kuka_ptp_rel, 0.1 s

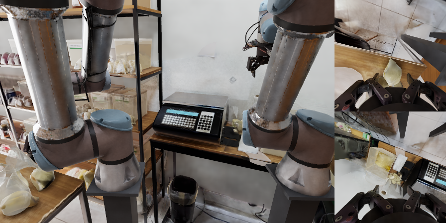R joints 75 -117 127 -124 -97 -17, 406 -307 398, 36 -22 -91, 2 97 -23, 88. L joints 124 -105 150 -113 -73 -144, 18 568 148, -47 4 -88, -9 -100 1, 87. Camera -543 124 578, 93 3 -37, 3 -100 0

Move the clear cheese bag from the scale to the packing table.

R: GRIP(87.5)
L: PTP_REL {A1 -1.18, A2 -1.08, A3 -2.77, A4 4.14, A5 -0.47, A6 -1.12}
L: GRIP(87.3)
